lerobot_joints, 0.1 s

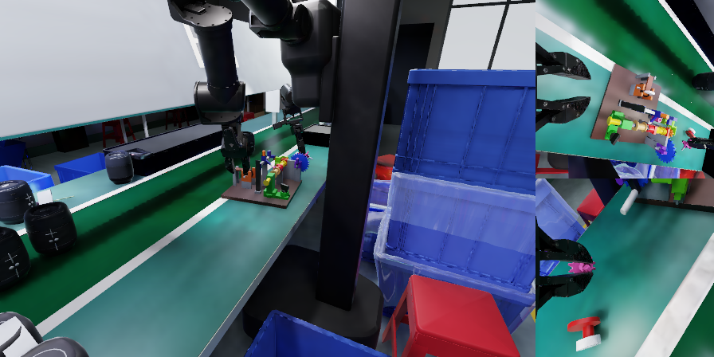R joints 7 -66 24 -113 -37 80 34, 121 -382 82, -37 17 -91, 48 -81 -35, 16. L joints -9 106 -77 -135 32 -3 1, 146 260 191, 24 -53 -82, -91 -42 0, 31. Camera -341 1039 533, 40 -83 -38, -90 -43 0
{"right_j1.pos": 7.5, "right_j2.pos": -65.7, "right_j3.pos": 24.2, "right_j4.pos": -112.7, "right_j5.pos": -37.2, "right_j6.pos": 80.4, "right_j7.pos": 33.9, "right_grip.pos": 16, "left_j1.pos": -8.6, "left_j2.pos": 106.1, "left_j3.pos": -77.1, "left_j4.pos": -135.3, "left_j5.pos": 32.3, "left_j6.pos": -2.5, "left_j7.pos": 1.0, "left_grip.pos": 29}

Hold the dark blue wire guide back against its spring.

{"right_j1.pos": 6.5, "right_j2.pos": -68.9, "right_j3.pos": 24.7, "right_j4.pos": -112.8, "right_j5.pos": -48.3, "right_j6.pos": 79.5, "right_j7.pos": 25.7, "right_grip.pos": 0, "left_j1.pos": -8.6, "left_j2.pos": 106.1, "left_j3.pos": -77.1, "left_j4.pos": -135.3, "left_j5.pos": 32.3, "left_j6.pos": -2.5, "left_j7.pos": 1.0, "left_grip.pos": 30}
